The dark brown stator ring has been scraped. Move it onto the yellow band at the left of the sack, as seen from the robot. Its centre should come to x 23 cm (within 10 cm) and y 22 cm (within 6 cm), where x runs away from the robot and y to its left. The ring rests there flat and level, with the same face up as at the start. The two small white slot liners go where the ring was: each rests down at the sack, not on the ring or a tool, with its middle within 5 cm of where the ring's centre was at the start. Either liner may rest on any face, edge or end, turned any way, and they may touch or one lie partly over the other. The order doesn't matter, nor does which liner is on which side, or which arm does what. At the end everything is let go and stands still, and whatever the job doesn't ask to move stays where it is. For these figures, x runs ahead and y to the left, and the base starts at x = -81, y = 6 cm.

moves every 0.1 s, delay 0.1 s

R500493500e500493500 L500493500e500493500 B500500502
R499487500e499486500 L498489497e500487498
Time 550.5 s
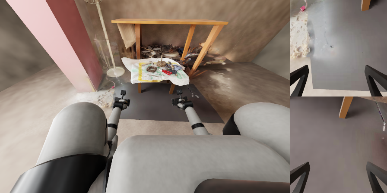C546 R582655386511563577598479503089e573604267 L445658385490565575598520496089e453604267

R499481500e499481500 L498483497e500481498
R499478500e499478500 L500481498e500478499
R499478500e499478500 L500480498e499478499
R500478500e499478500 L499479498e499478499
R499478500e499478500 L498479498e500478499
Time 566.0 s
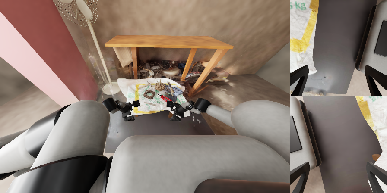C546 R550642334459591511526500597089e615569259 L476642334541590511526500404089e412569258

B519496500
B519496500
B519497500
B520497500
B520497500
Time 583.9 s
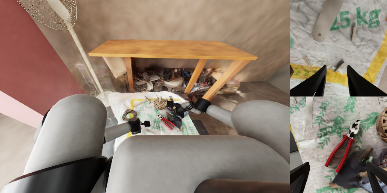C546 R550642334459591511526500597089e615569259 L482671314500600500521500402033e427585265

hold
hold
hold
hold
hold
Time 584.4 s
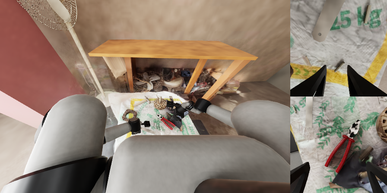C546 R550642334459591511526500597089e615569259 L482672313500600501521501402033e428586265

L508497497500501500500
L516495494
L531492490500504499500
L539490491501505499500
L540491494501504500500
L537495494501504500500
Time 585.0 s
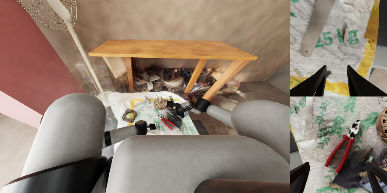C546 R550642334459591511526500597089e615569259 L496670307500600499517499401033e433589267

L526501496501503500500
L517505497
L506504500
L502500501
hold
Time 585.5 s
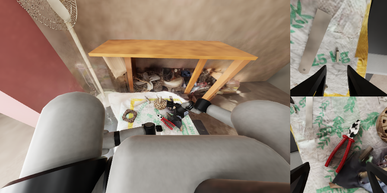C546 R550642334459591511526500597089e615569259 L503672306500600500515500401033e440592270

hold
L500502501
L501505501
L502507501
L503506502
L502505503
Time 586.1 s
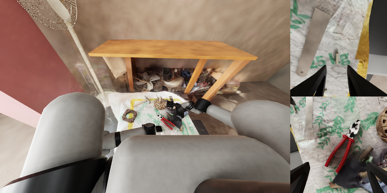C546 R550642334459591511526500597089e615569259 L503674306499600500515500401033e441593270

L502505502
L501506501
L502506501
L501506501
L501505501
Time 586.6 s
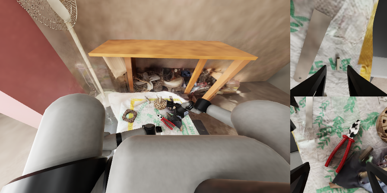C546 R550642334459591511526500597089e615569259 L503678307500600500515500401033e442594269

L501504501
L501504501
L501503501
L501503501
L501502501
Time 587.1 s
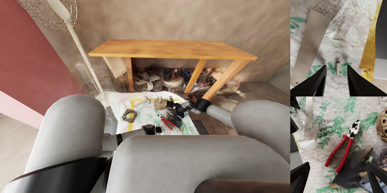C546 R550642334459591511526500597089e615569259 L503680307500600500515500401033e443595268

L501502501
L502502501
L501502501
L500500500
hold
L500499500
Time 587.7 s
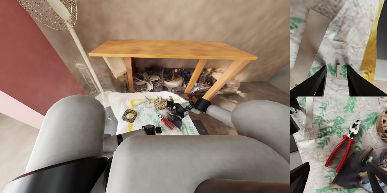C546 R550642334459591511526500597089e615569259 L504681307500600500515500401032e443596267

L500498499
L499498499
L499498500
L499498500500500500474
L500497500500500500474
L500498499500500500486
L500498500
L500498500
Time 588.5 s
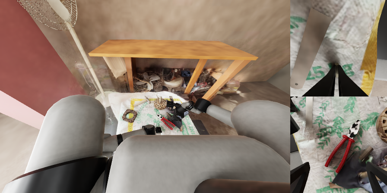C546 R550642334459591511526500597089e615569259 L503681307499600500515501401005e443595268

L500498499
L499492500
L499487500
L501474499
L497465500
L497475502
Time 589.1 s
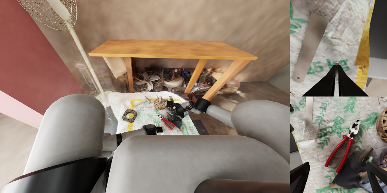C546 R550642334459591511526500597089e615569259 L505673306500600501516501401005e442594269

L496490502
L496500497
L496501496
L497501496
L497500496
L497500496
L497500496
L498500496
L498500496
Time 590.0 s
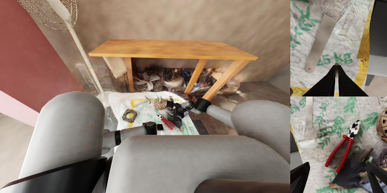C546 R550642334459591511526500597089e615569259 L505669308500600503515503401005e440592271

L498500496
L498500496
L498500496
L498500497
L499500497
L500500498
L500500497
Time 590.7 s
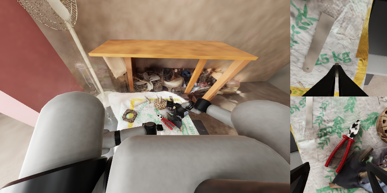C546 R550642334459591511526500597089e615569259 L504670307500600502515502401005e440591272

L500499497
L500499498
hold
hold
L500500498
L500500498
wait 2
L500499511
L499499522502500500500
L499497536504500501500
L504494543506501500500
L505495542505501499500
L504495541505501499500
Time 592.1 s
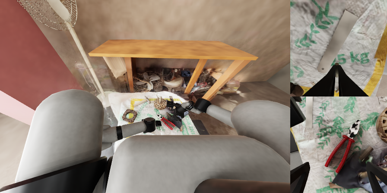C546 R550642334459591511526500597089e615569259 L502671322498600506515506401005e443590276

L503496540504501500500
L504495541504500500500
L504494529503500499500
L505495528503501499500
L504497532503501500500
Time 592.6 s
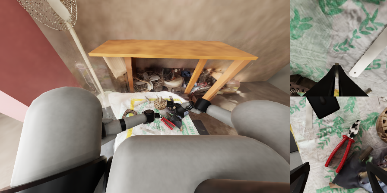C546 R550642334459591511526500597089e615569259 L502671335498599510514511402005e447589281

L503496541504500500500
L505492531504501499500
L505497527504501499500
L504503527504501500500
L503503529504500500500
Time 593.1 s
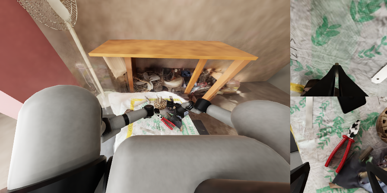C546 R550642334459591511526500597089e615569259 L502672349498599513514513402005e452588286

L504505521504501500500
L505507515503501499500
L504508511
L503506510
L504505506
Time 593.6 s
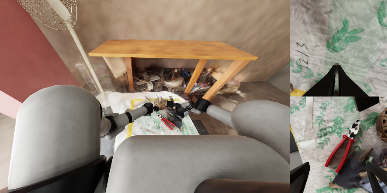C546 R550642334459591511526500597089e615569259 L502676356498599515514515402005e457589287

L504504505
L503504505
L503505504
L503506504
L503502504
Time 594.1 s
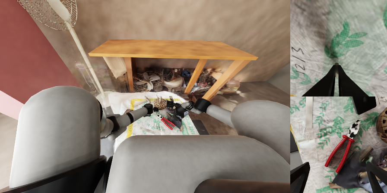C546 R550642334459591511526500597089e615569259 L502680356498599515514515402005e459590287

L503499504
L503497505
L503497505
L503497505
L503497504
L502497504
L502497503
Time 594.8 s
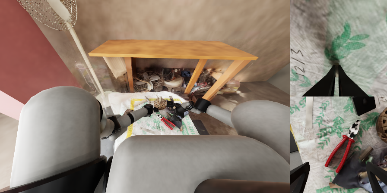C546 R550642334459591511526500597089e615569259 L502680356498599516514516402005e459590287

L502497503
L502498502
L502498502
L502497503
L502497503
L502497503
L502497503
L502497503
L502498502
L501498501
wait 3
L499500500500500501516
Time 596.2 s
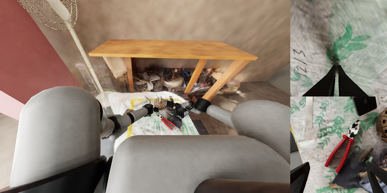C546 R550642334459591511526500597089e615569259 L503680357498599517513517402005e460590287

L499500500500500501516
L501499500500500500510
hold
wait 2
L500490499
L500480499
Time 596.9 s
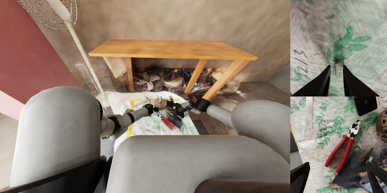C546 R550642334459591511526500597089e615569259 L504678357498598517514518403019e457589287

L497468494
L488462489499502500500
L476472475496508501500
L467486463494513501500
L461497454493514502506
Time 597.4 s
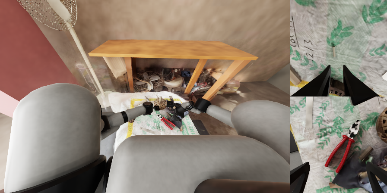C546 R550642334459591511526500597089e615569259 L498665347502599515500515401020e443582284

L459500452493513502506
L464500451493514502507
L465498454494514502500
L464499454495514502505
L463498455495513502500
